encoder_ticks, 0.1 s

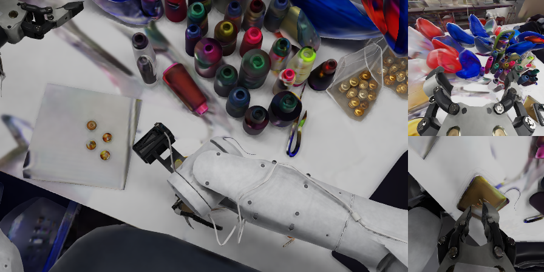R joints -16 -75 -9 -101 -22 26 75, 274 39 56, 3 12 -99, 91 -42 -3, 23. L joints 83 -85 -122 -126 50 -31 -62, 462 336 321, 93 -28 -25, -28 -96 3, 120. Camera 199 -6 1025, 16 6 -98, 34 -94 0
1866,1199,1948,895,1803,2340,2897,23,2996,1084,662,612,2619,1690,1343,120

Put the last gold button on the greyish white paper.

1871,1340,1940,773,1802,2414,2909,22,2996,1084,662,612,2619,1690,1343,120
